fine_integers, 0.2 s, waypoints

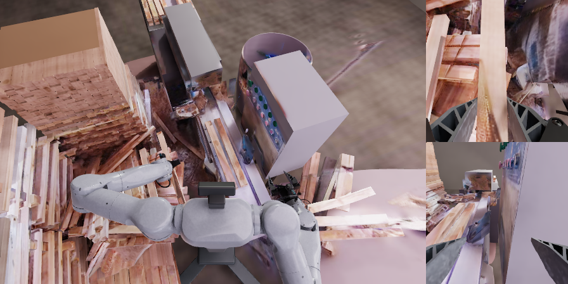R 258 -298 159, 94 25 -24, 27 -96 3, 78. L 358 266 32, 45 7 -89, 37 -92 11, 32. Camera -124 1 1206, 48 2 -88, 1 -100 -2
25775,-29849,15897,-23383,-3466,-18412,7840,35786,26631,3173,29720,6134,7288,3204

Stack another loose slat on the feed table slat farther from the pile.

25775,-29849,15897,-23383,-3466,-18412,7840,37570,20552,6740,30071,5649,7399,0
